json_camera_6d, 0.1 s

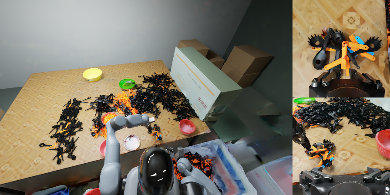R 241 444 1170, -10 -15 98, 99 -2 10, 103. L 58 385 1376, 26 61 75, 28 69 -67, 24. Camera 1310, 3 -70 -71
{"right": {"position": [0.241, 0.444, 1.170], "rotation": [-0.005, -0.989, -0.147, 0.995, -0.020, 0.101], "gripper": 0.103}, "left": {"position": [0.058, 0.385, 1.376], "rotation": [0.926, -0.377, -0.007, 0.277, 0.693, -0.665], "gripper": 0.024}}

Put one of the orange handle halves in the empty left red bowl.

{"right": {"position": [0.241, 0.444, 1.170], "rotation": [-0.005, -0.989, -0.147, 0.995, -0.020, 0.101], "gripper": 0.103}, "left": {"position": [0.059, 0.391, 1.384], "rotation": [0.927, -0.374, -0.005, 0.277, 0.695, -0.664], "gripper": 0.024}}
